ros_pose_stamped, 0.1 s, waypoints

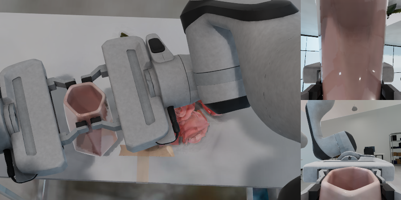R 425 99 223, -29 96 0, 96 29 -5, 65. L 416 127 221, 33 -94 -2, 94 33 -6, 66. Camera 168 -8 911, 36 1 -93, 4 -100 0
right_pose: {position: {x: 0.4246, y: 0.0990, z: 0.2233}, orientation: {x: -0.436, y: -0.555, z: -0.407, w: 0.580}}
right_gripper: {position: 0.0655}
left_pose: {position: {x: 0.4157, y: 0.1275, z: 0.2214}, orientation: {x: 0.396, y: 0.596, z: -0.422, w: 0.557}}
left_gripper: {position: 0.0663}

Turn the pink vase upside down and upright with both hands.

right_pose: {position: {x: 0.4001, y: 0.1208, z: 0.1999}, orientation: {x: -0.443, y: -0.552, z: -0.433, w: 0.558}}
right_gripper: {position: 0.0590}
left_pose: {position: {x: 0.3921, y: 0.1506, z: 0.1994}, orientation: {x: 0.434, y: 0.558, z: -0.442, w: 0.552}}
left_gripper: {position: 0.0596}
